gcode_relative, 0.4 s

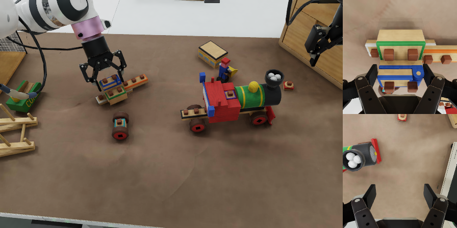R 519 -322 251, 0 -1 -100, 5 -100 1, 80. L 598 282 56, -39 -28 -88, 57 -82 0, 78. Camera -7 -2 703, 61 9 -79, 9 -100 -4

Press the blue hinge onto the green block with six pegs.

T1 G91 G1 X0.0 Y0.0 Z0.0 A0.0 B0.0 C0.0 S79.7
T2 G91 G1 X0.1 Y0.3 Z0.0 A0.0 B0.1 C0.1 S34.6
